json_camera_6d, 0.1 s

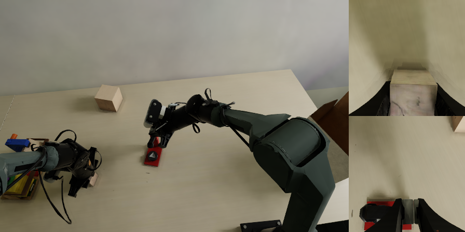R -72 52 693, -64 32 70, 19 -81 55, 17. L -303 215 699, -18 53 83, 20 -81 56, 40. Camera 723, 0 -57 -82
{"right": {"position": [-0.072, 0.052, 0.693], "rotation": [-0.747, -0.482, -0.458, 0.188, -0.814, 0.550], "gripper": 0.017}, "left": {"position": [-0.303, 0.215, 0.699], "rotation": [-0.964, -0.262, -0.037, 0.197, -0.805, 0.559], "gripper": 0.040}}

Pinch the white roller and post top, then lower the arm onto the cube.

{"right": {"position": [-0.072, 0.053, 0.693], "rotation": [-0.747, -0.482, -0.457, 0.188, -0.813, 0.551], "gripper": 0.011}, "left": {"position": [-0.302, 0.205, 0.692], "rotation": [-0.961, -0.275, -0.025, 0.218, -0.812, 0.541], "gripper": 0.026}}
